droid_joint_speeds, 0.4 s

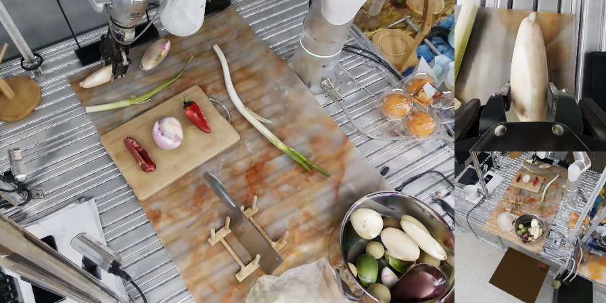R joints -19 -34 3 126 7 93 -31, 559 -280 36, 38 -9 -92, 9 -99 13, 46. Camera 623 546 990, -24 -39 -89, -88 48 2

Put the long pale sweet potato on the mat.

[-0.01, 0.00, 0.00, -0.01, 0.00, -0.01, -0.01, 0.27]
